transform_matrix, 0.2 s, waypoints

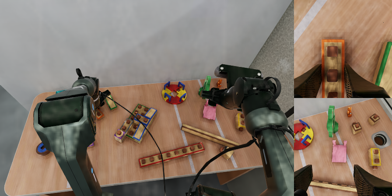R 273 -251 198, 50 -18 -85, -34 -94 0, 59. L 400 225 20, 20 16 -97, 64 -77 1, 31. Camera -31 33 657, 59 -6 -80, -10 -100 0
right matrix: 0.797 -0.340 0.498 0.273 -0.286 -0.940 -0.184 -0.251 0.531 0.004 -0.847 0.198; gripper: 0.059
left matrix: 0.741 0.639 0.205 0.400 0.618 -0.769 0.164 0.225 0.262 0.005 -0.965 0.020; gripper: 0.031

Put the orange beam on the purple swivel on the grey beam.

right matrix: 0.798 -0.341 0.498 0.273 -0.287 -0.940 -0.184 -0.251 0.531 0.004 -0.847 0.198
left matrix: 0.749 0.632 0.200 0.399 0.611 -0.775 0.161 0.224 0.256 0.002 -0.967 0.035; gripper: 0.000
